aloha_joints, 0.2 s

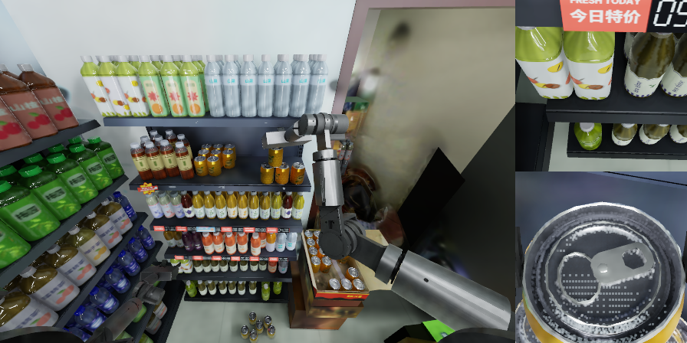R joints 166 -113 -77 -66 -34 86 -4, 758 -78 197, 79 17 -59, 22 -98 0, 57. L joints 72 86 -112 -36 29 8 -18, 628 541 -545, 73 1 -68, 1 -100 0, 96. Torso joints 358. Base. Camera 55 0 532, 83 1 -56, 0 -100 -1
[1.254, 1.495, -1.951, -0.630, 0.503, 0.136, -0.323, 1.00, 2.890, -1.970, -1.338, -1.158, -0.596, 1.500, -0.079, 0.59, 0.358, 0.000, 0.000, 0.000]

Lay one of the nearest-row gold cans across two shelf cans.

[1.253, 1.495, -1.953, -0.625, 0.509, 0.133, -0.327, 1.00, 2.890, -1.970, -1.337, -1.158, -0.596, 1.500, -0.079, 0.17, 0.358, 0.000, 0.000, 0.000]
